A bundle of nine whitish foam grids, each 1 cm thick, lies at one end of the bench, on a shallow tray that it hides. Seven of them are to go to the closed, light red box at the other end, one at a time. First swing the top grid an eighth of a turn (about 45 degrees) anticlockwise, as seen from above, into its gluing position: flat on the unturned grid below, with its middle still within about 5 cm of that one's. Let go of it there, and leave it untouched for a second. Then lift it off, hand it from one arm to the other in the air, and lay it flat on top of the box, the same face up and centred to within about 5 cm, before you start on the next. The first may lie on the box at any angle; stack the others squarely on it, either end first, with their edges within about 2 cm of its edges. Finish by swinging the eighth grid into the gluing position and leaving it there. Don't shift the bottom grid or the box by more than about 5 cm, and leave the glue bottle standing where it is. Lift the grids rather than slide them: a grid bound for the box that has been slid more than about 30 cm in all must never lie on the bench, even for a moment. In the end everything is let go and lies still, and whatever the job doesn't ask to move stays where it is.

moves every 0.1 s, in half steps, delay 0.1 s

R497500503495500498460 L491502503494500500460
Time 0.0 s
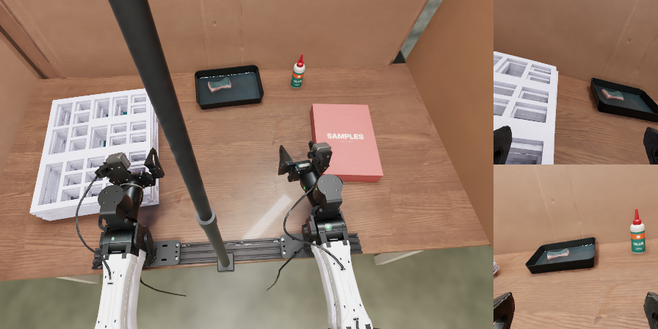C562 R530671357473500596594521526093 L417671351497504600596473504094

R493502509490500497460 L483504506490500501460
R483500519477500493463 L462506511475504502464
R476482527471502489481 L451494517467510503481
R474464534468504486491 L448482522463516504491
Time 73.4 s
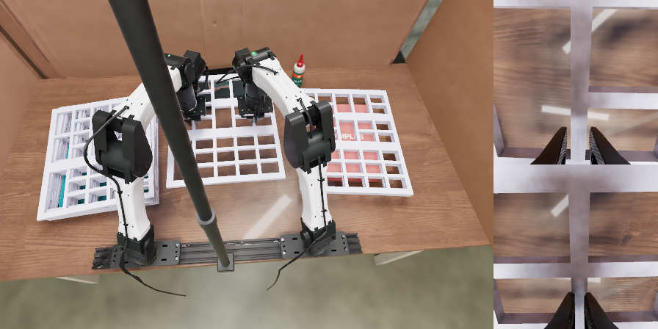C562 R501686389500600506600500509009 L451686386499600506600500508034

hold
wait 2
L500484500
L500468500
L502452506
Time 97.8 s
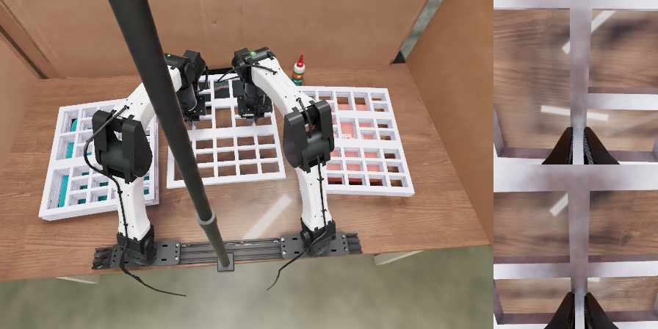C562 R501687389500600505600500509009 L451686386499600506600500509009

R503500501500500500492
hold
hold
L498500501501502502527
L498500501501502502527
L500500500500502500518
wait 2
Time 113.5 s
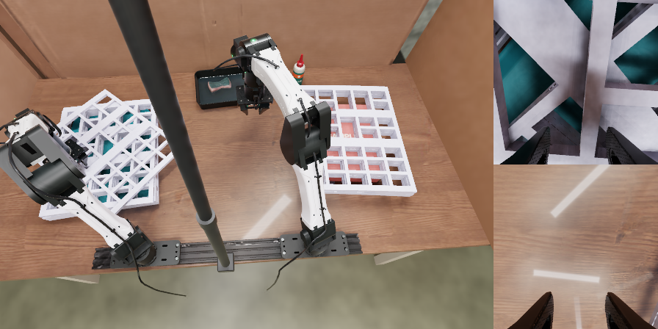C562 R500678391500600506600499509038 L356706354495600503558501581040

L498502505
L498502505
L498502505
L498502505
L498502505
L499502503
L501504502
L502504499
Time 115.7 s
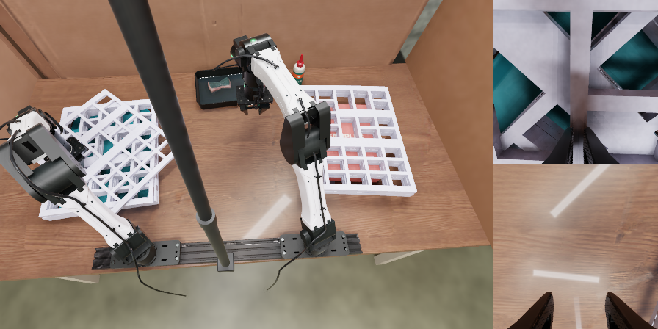C562 R500678391500600506600499509039 L356706357495600503562501579009

L502500499500502500493
L502500499499502498493
L502486499
L500472500
L508464506500502500493
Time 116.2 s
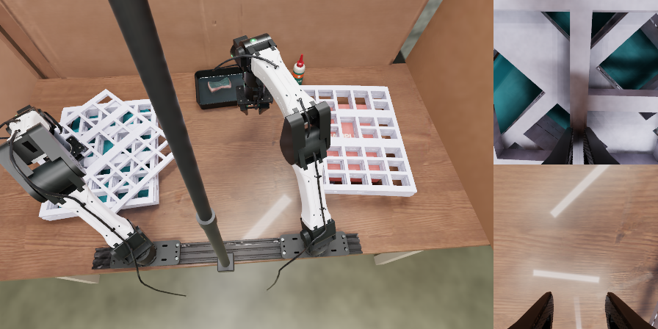C562 R500678391500600506600499509039 L356704357496600502563501578009

L516460509503504501493
L544464517503510501493
L562462521505514502493
L576460524506516504493
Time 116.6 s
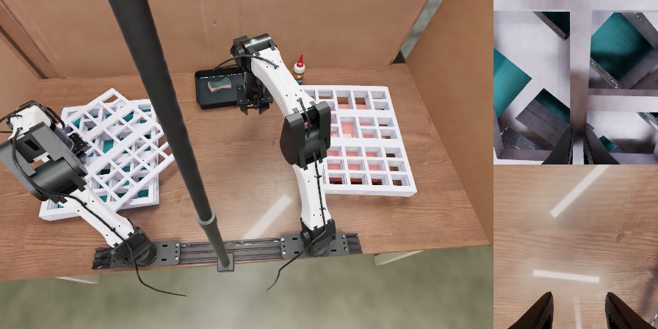C562 R500678391500600506600499509039 L361701360497600502568501573009

L584464517505514502493
L587476508502512499493
L586482504500512500493
L586480504500510500493
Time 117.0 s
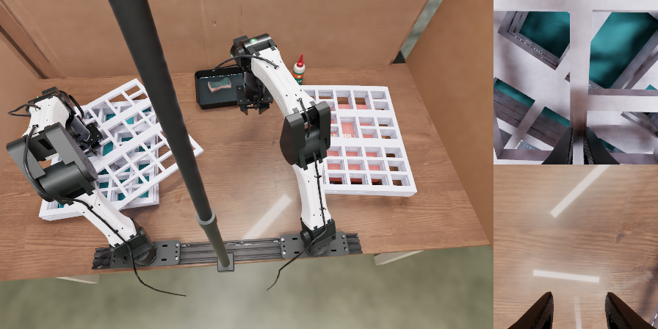C562 R500678391500600506600499509039 L373697365496600504577501564009

L585478507500510500493
L584476505500510500493
L582476505500510500493
L580474506500510500493
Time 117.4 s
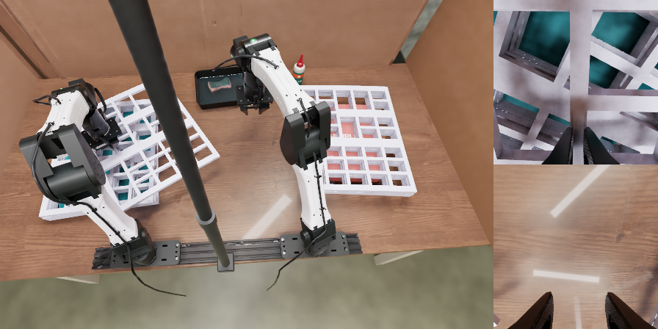C562 R500678391500600506600499509039 L388695369497600504584501554009

L579470509503510501493
L577466516504510501493
L575460521507510502493
L574458525509508501493
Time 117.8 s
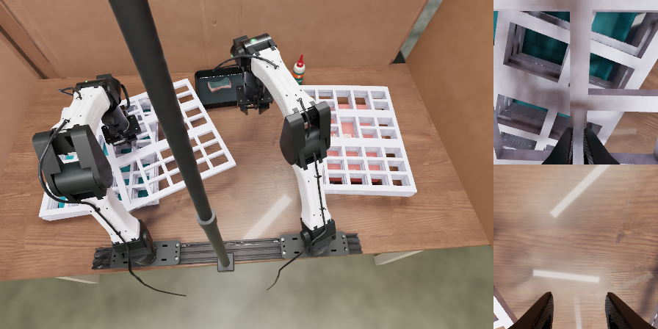C562 R500678391500600506600499509039 L404693372498600502591501542009

L574462525509508501493
L574468523507508502493
L574474523504510501493
L574482523503510501493
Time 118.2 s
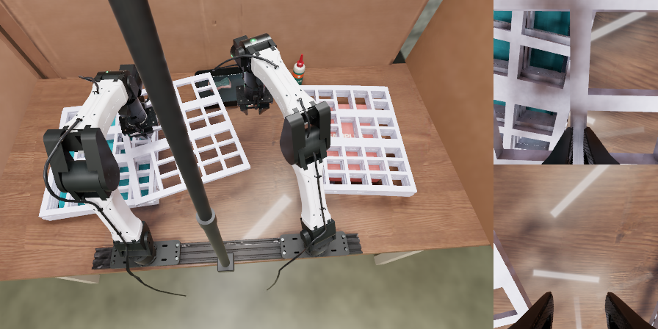C562 R500678391500600506600499509039 L418687376498600506595500532009

L574488523500510500493
L575492521498510501493
L574494523500510500493
L573496521500510500493
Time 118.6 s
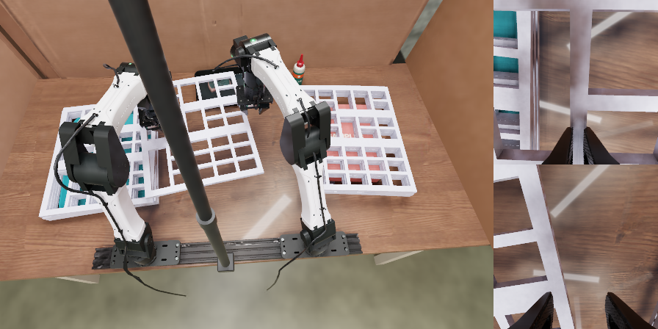C562 R500678391500600506600499509039 L431686380498600506598500522009

L565498518500508500493
L547498513500504500493
L536498513500502500493
L529496511500500500493
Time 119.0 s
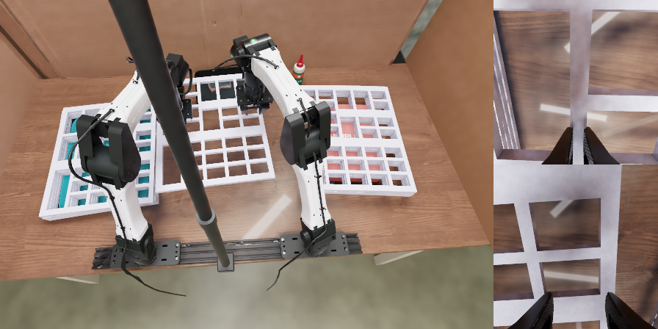C562 R500678391500600506600499509039 L442686384499600506599500512009

L529498509500500500493
L525498506
L521498505500498500493
L516498505
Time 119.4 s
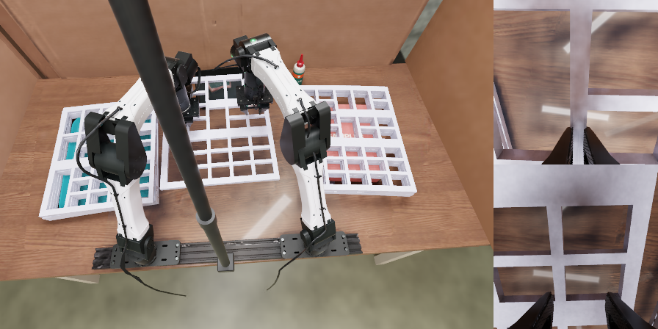C562 R500678391500600506600499509039 L447686385499600506600500509009

L510498503
L510498503498496501493
L511500502499498503493
L514500504
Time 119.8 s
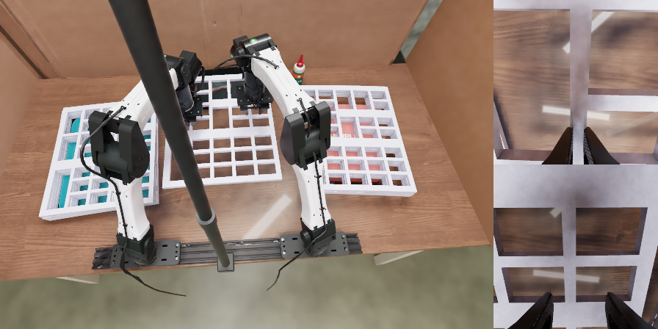C562 R500678391500600506600499509039 L449686386499600506600500507009

L511500502
hold
L498498501500494500493
L496498499500494500493
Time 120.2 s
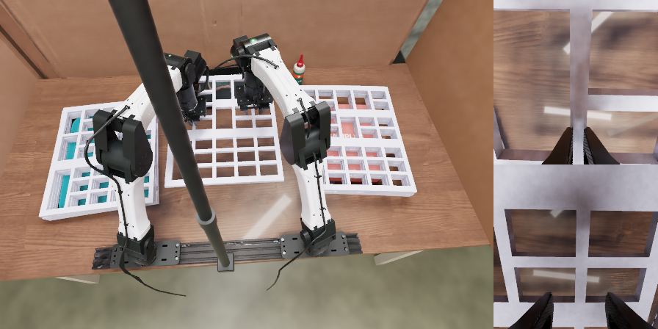C562 R500678391500600506600499509039 L451686386499600506600501505009

L497498499500494500493
hold
hold
hold
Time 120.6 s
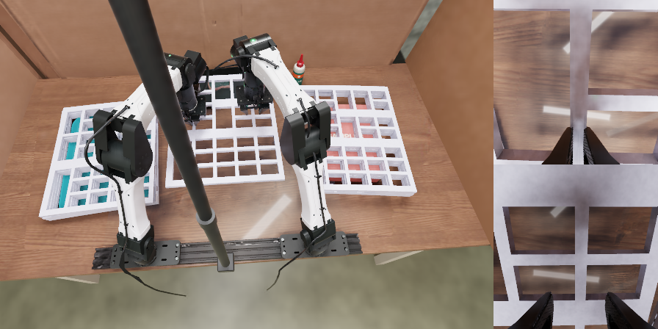C562 R500678391500600506600499509039 L451686386499600506600501507009

hold
hold
hold
R503514497
R506526494
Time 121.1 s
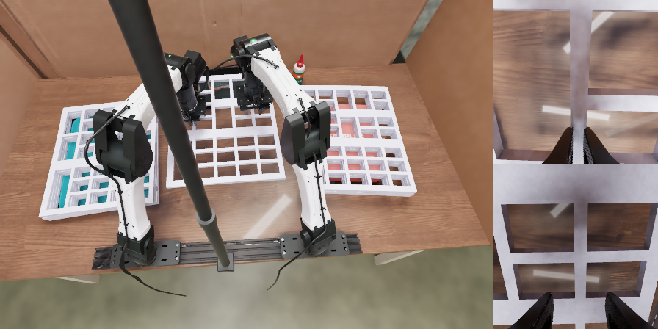C562 R500678391500600506600499509039 L451686386499600506600501508009

R508532487
R510516486
R507500491
R506492494506502504500
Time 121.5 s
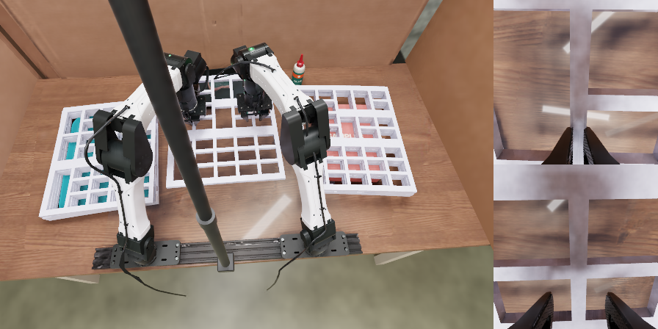C562 R501686389502600502600498509039 L451686386499600506600501508009

R504492494506502504500
R504496494506502504500
R506498494506502504500
R506492494505502502500
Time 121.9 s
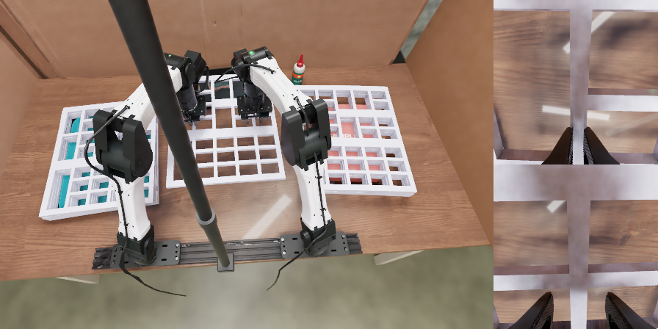C562 R501689389502600502600498509039 L451686386499600506600501508009

R507484495505502502500
R505480496506502504500
R505480496506502504500
R505480496506502504500
R505480496506502504500
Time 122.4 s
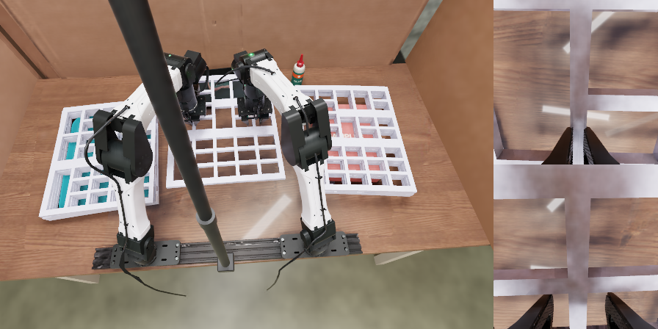C562 R501689389502600502600498509039 L451686386499600506600501508009

R504482499505502502500
R504490501
hold
hold
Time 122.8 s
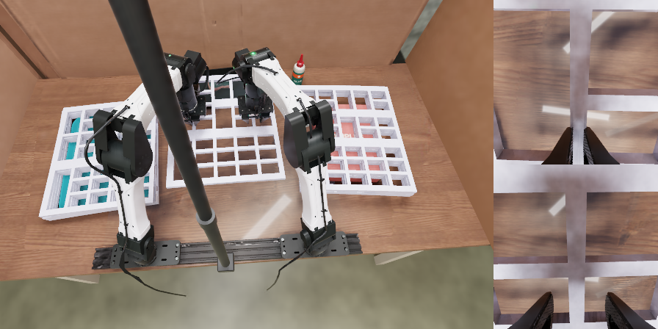C562 R501687389501600505600499509039 L451686386499600506600501508009

hold
hold
hold
R500500500500500500462
R500500500500500500462
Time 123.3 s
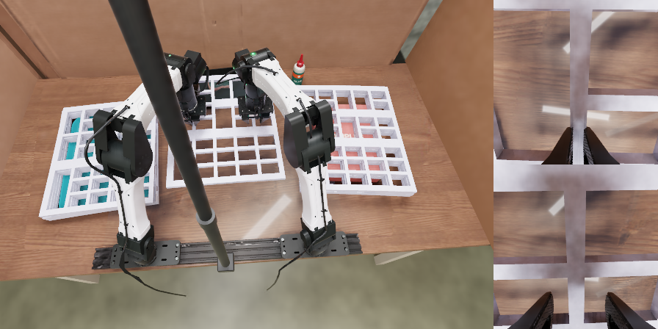C562 R501687388501600505600499509026 L451686386499600506600501508009

R500500500500500500487
R503500501502500499492
R503500501502500499492
R502500499499500498492
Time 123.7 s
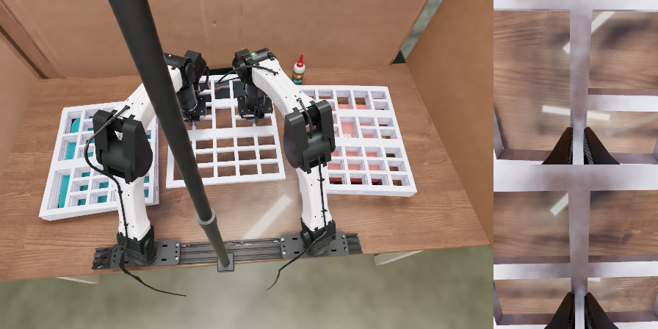C562 R501687388500600505600500509009 L451686386499600506600501508009

hold
hold
L500500500500500500527
L500500500500500500527
L500500500500500500518
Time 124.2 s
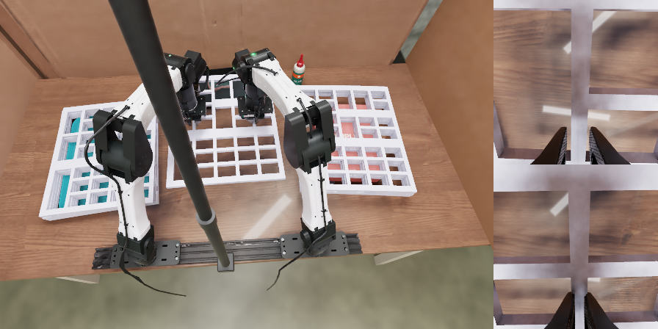C562 R501687389500600505600499509009 L451686386499600506600501508034

hold
R497500503
R497500503
R497500503 L500484500
R497500503 L500468500
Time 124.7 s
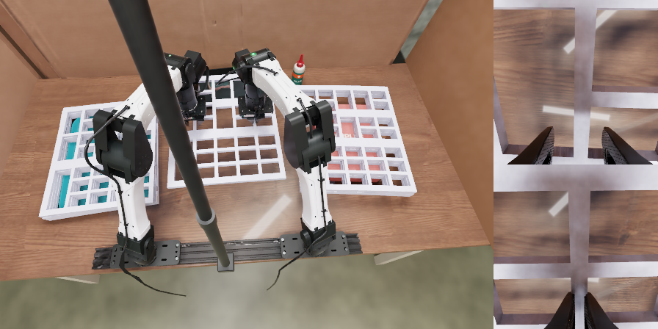C562 R501687389501600505600499508009 L451686386498600505600501508035

L502454506
L503452509
R508504499 L494470506
R518506498 L485488505
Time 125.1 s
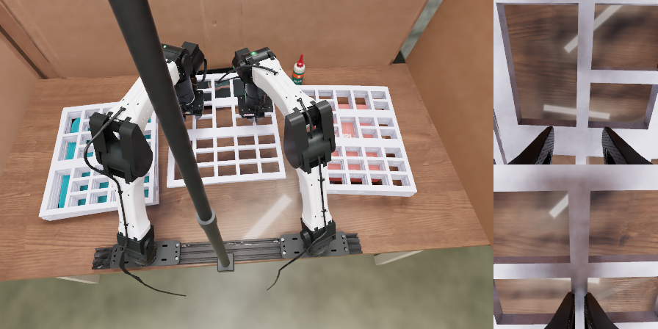C562 R501686389500600506600499508009 L451678385499600507600501508035

R547506496 L459502497
R573506492498500501492 L432502494
R588502491500500500492 L413504488497498499500
R588490491 L413504486
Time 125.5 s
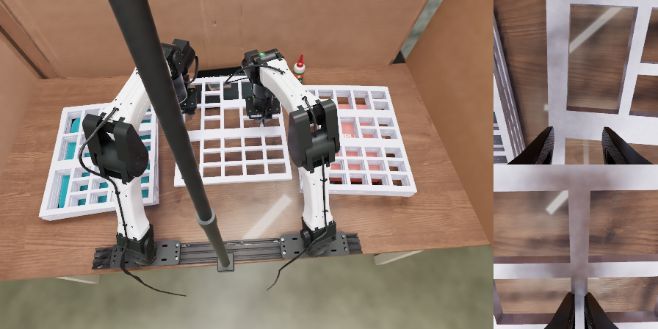C562 R509689389502600503600498505009 L444676385498600506600501510035

R585488490505496502492 L417508486
R585494488503494503492 L421512485
R585498488503494503492 L420516483497506499500
R583500488501492502492 L422518482497506499500
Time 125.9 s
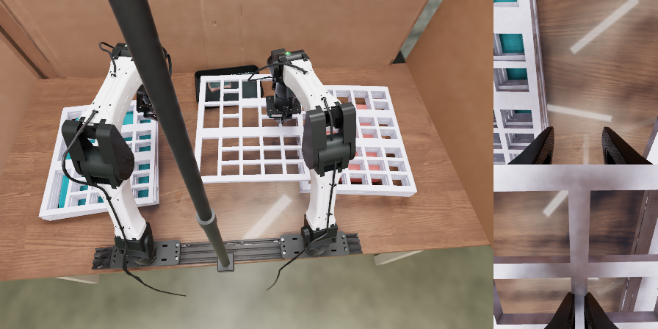C562 R527688389502600504600498501009 L426676383497600507599502512035

R580500487501492502492 L422522482497506497500
R580500487503492503492 L423526484497506497500
R580500487503492503492 L422532482497506497500
R580500487503492503492 L424534482497506497500
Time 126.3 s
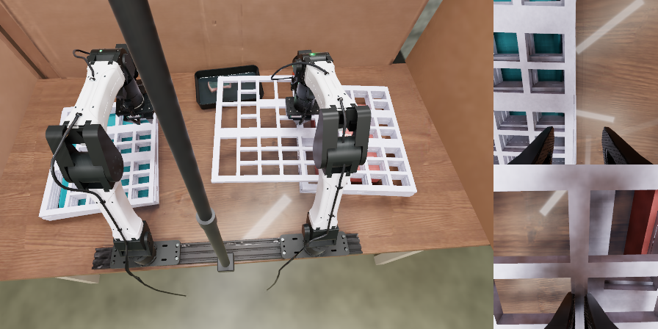C562 R541689388502600504600498500009 L412678381497600507599503514035

R549500489503492503492 L452526485497506497500
R547500488503492503492 L455528486497506497500
R555500487503492503492 L447532487499506496500
R545498489503492503492 L456528488499504496500
